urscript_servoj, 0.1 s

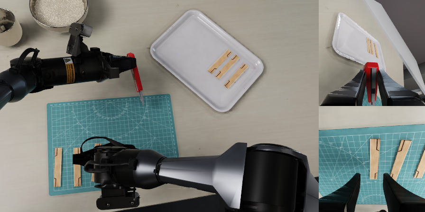R joints 77 105 -58 -16 47 -92, 158 -15 50, 22 -6 -97, 14 99 -3, 33. L joints -31 119 -68 72 -58 -94, 358 -68 109, 14 -95 -29, -57 -31 76, 16. Camera -2 -1 850, 31 -15 -94, -16 -98 10
servoj([1.3415, 1.8312, -1.0065, -0.2769, 0.8245, -1.6005]) # right
rq_move(168) # right
servoj([-0.5424, 2.0795, -1.1820, 1.2605, -1.0111, -1.6410]) # left
rq_move(212) # left

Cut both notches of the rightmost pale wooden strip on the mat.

servoj([1.3416, 1.8376, -1.0029, -0.2797, 0.8154, -1.5961]) # right
rq_move(165) # right
rq_move(255) # left
